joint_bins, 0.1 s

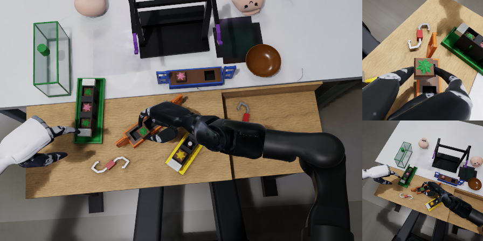R joints -68 -22 83 4 35 16 -8, 415 105 98, -32 65 -69, 81 56 16, 26, tips -3 94 168, -4 140 185, -15 93 120, -33 96 122, -55 97 120. L joints -26 78 -24 -9 -17 -26 -22, 372 265 228, -7 -59 -81, 72 -59 37, 52, tips -1 102 160, -1 177 166, 8 104 106, 27 105 107, 46 109 109. Camera 223 20 1014, 23 -2 -97, -7 -100 0

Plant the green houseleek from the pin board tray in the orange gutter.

129 132 128 131 129 129 126 0 128 128 128 128 128 128 128 128 128 128 128 128 128 128 128 128 128 128 128 128 128 128 161 128 128 128 128 128 128 128 128 128 128 128 128 128 128 128
